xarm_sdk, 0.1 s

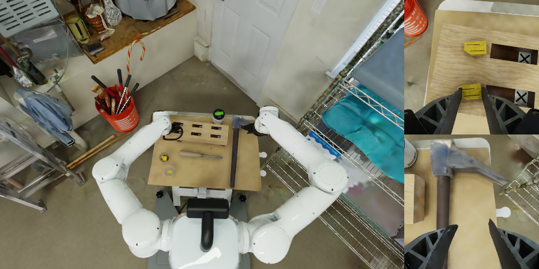R 516 -259 186, 26 -1 -96, -8 -100 -1, 43. L 566 218 84, 34 2 -94, 7 -100 0, 26. Camera -31 25 1220, 45 -1 -89, 3 -100 2
right.set_servo_cartesian([516.3, -259.5, 186.4, -179.6, -15.2, -4.8])
right.set_gripper_position(441)
left.set_servo_cartesian([566.0, 217.7, 84.1, 179.9, -20.0, 4.1])
left.set_gripper_position(268)

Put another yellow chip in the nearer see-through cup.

right.set_servo_cartesian([516.3, -259.5, 186.4, -179.6, -15.2, -4.7])
right.set_gripper_position(442)
left.set_servo_cartesian([560.0, 217.7, 95.8, 180.0, -19.9, 4.1])
left.set_gripper_position(82)
